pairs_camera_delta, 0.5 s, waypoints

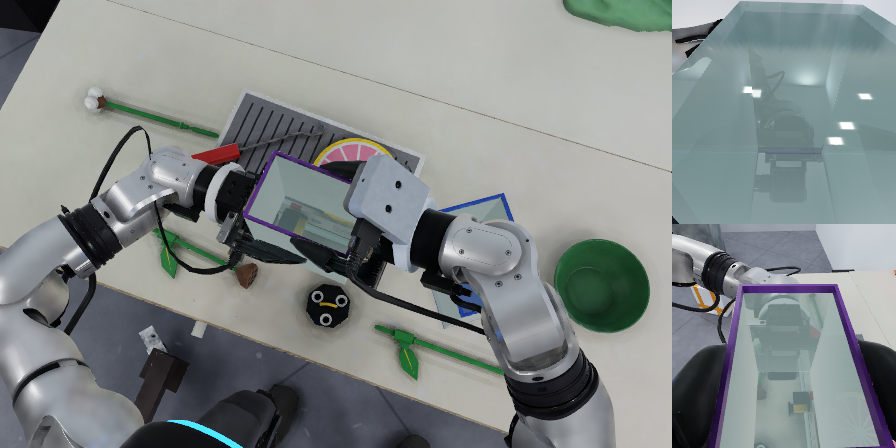R -19 -16 565, -87 -26 42, 39 -89 26, 68. L -26 1 634, 91 32 -26, 39 -89 26, 68. Camera 827, 0 -26 -96

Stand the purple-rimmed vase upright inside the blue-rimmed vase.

R: position x=+0 y=+0 z=+1 rotation rx=+0.1 ry=+0.0 rz=+0.0 grip=-40 | L: position x=+0 y=+1 z=-2 grip=+13
